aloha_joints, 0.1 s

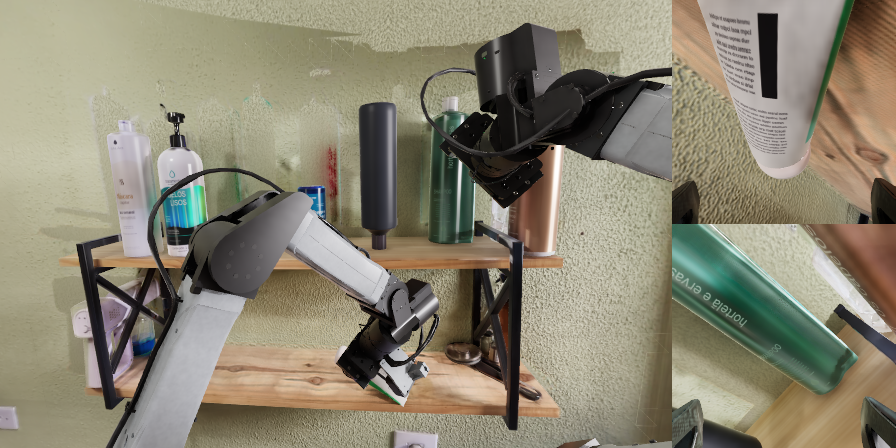R joints 23 48 75 -39 37 53, 258 -232 449, 95 -26 -16, -29 -64 -71, 80. L joints -53 117 78 -34 -44 78, 348 -44 70, 68 24 -69, -66 62 -43, 84. Camera -234 5 444, 99 -1 -16, -1 -100 -2
[-0.926, 2.046, 1.370, -0.595, -0.760, 1.354, 0.85, 0.402, 0.838, 1.317, -0.679, 0.653, 0.925, 0.82]

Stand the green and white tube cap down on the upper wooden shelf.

[-0.877, 2.063, 1.349, -0.493, -0.672, 1.429, 0.63, 0.402, 0.838, 1.317, -0.679, 0.653, 0.925, 0.81]
